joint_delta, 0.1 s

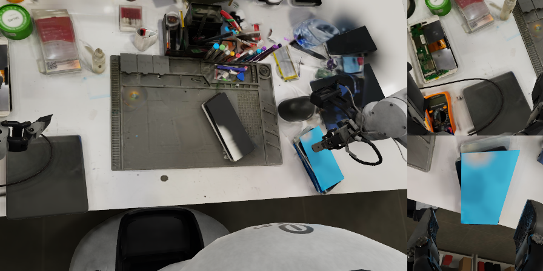R joints -7 -14 -11 -109 -10 12 68, 314 -358 106, -1 1 -100, 43 -90 -1, 91. L joints 110 -79 -121 -133 52 -30 -62, 351 345 225, 76 -22 -61, -28 -96 0, 120. Camera 154 199 856, 22 -28 -93, -6 -96 28

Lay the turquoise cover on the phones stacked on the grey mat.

R501509499503493491497501
